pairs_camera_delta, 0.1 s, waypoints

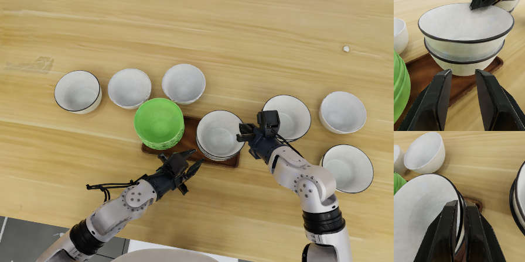R 109 -11 643, -36 -47 81, 93 -8 37, 6. L -1 60 644, 70 -46 55, 66 71 -25, 24. Camera 693, 0 -32 -95

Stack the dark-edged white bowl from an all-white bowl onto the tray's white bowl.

R: position x=-2 y=+2 z=+3 rotation rx=+0.1 ry=-0.1 rz=+0.3 grip=-6 | L: position x=+6 y=-5 z=+3 rotation rx=+0.4 ry=+0.3 rz=-0.4 grip=+1
